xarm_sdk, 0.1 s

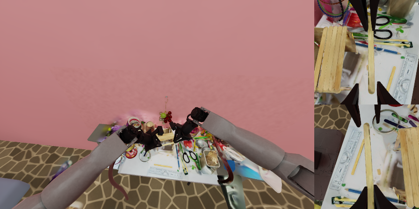R 516 -48 167, -25 55 -80, 97 19 -17, 7. L 495 47 172, 17 -69 -70, -97 -24 0, 21. Base. Camera 157 58 755, 76 0 -65, 1 -100 0
right.set_servo_cartesian([516.2, -48.0, 166.7, -168.0, -35.4, 94.3])
right.set_gripper_position(70)
left.set_servo_cartesian([495.3, 46.8, 171.7, -179.7, -45.2, -76.3])
left.set_gripper_position(201)
base.move(0.0, 0.0, 0.0)

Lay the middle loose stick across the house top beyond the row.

right.set_gripper_position(48)
left.set_servo_cartesian([494.5, 42.9, 169.7, -179.9, -45.3, -76.2])
left.set_gripper_position(196)
base.move(-0.1, 0.0, 0.0)
